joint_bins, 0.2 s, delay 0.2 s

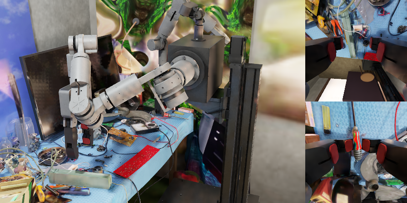R joints 41 106 81 103 -147 -34 -23, 300 -355 24, 0 0 -100, 0 100 0, 5. L joints -148 -62 127 -112 -72 133 -67, 378 430 151, -2 1 -100, 1 -100 -1, 106. Camera -420 1593 866, 35 -87 -34, -93 -37 0

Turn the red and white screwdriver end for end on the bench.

137 130 128 130 126 121 130 1 128 128 128 128 128 128 128 255
